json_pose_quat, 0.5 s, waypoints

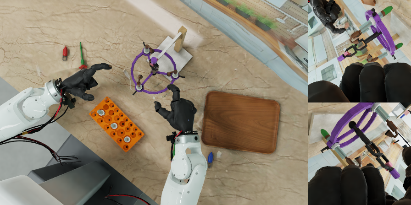R 481 -72 202, -6 95 -31, -100 -6 2, 53, tips -43 -105 189, -23 -176 207, -24 -119 109, -11 -114 98, 0 -120 88. L 385 107 205, 18 -98 0, 98 18 -10, 91, tips -92 97 192, -78 211 189, -32 128 106, -16 126 95, -5 130 83. Camera 352 -123 1292, 9 6 -99, 61 -79 0
{"right": {"position": [0.481, -0.072, 0.202], "rotation": [0.395, -0.584, 0.562, 0.433], "gripper": 0.053, "thumb": [-0.043, -0.105, 0.189], "index": [-0.023, -0.176, 0.207], "middle": [-0.024, -0.119, 0.109], "ring": [-0.011, -0.114, 0.098], "little": [0.000, -0.120, 0.088]}, "left": {"position": [0.385, 0.107, 0.205], "rotation": [0.521, 0.427, 0.563, -0.479], "gripper": 0.091, "thumb": [-0.092, 0.097, 0.192], "index": [-0.078, 0.211, 0.189], "middle": [-0.032, 0.128, 0.106], "ring": [-0.016, 0.126, 0.095], "little": [-0.005, 0.130, 0.083]}}

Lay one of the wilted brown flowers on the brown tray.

{"right": {"position": [0.583, -0.075, 0.208], "rotation": [0.239, -0.741, 0.533, 0.331], "gripper": 0.028, "thumb": [-0.030, -0.116, 0.187], "index": [-0.011, -0.156, 0.200]}}
